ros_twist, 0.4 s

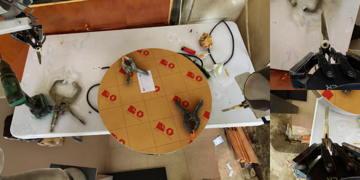R 343 -346 138, 0 0 -100, 94 33 0, 15. L 579 560 132, -13 -5 -99, -30 95 -1, 30. Camera 93 21 763, 41 8 -91, 9 -100 -5

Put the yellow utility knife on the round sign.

right_twist: {linear: {x: 0.000, y: 0.000, z: 0.000}, angular: {x: 0.00, y: 0.00, z: 0.00}}
right_gripper: {position: 0.000}
left_twist: {linear: {x: 0.000, y: 0.000, z: 0.001}, angular: {x: 0.00, y: 0.00, z: 0.00}}
left_gripper: {position: 0.000}
